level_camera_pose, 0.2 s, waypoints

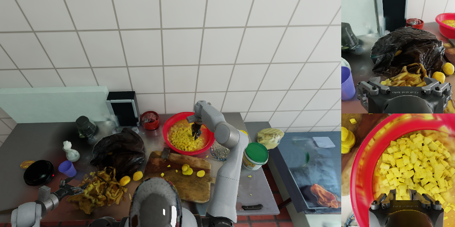R 159 1064 731, -8 100 -4, -37 0 93, 30. L -520 989 397, 28 59 76, 94 -2 -33, 102. Camera 1173, -1 74 68, 100 1 0
R540766433492600496463500593030 L370747349528559576594498467102

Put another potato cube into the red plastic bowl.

R533758426493600497456500590031
